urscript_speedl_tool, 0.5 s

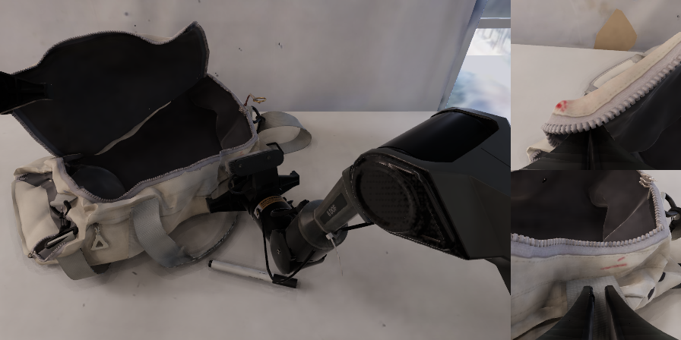R -35 423 488, -39 18 90, 92 -1 40, 8. L -357 250 466, -7 56 82, 100 4 6, 0. Camera 471, -1 65 76, 100 1 0

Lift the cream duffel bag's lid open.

speedl(in_tool([0.001, 0.000, 0.000, 0.00, 0.00, 0.00]), a=5) # right
rq_move(235) # right
speedl(in_tool([0.009, -0.019, 0.021, 0.03, -0.03, -0.03]), a=5) # left
rq_move(255) # left
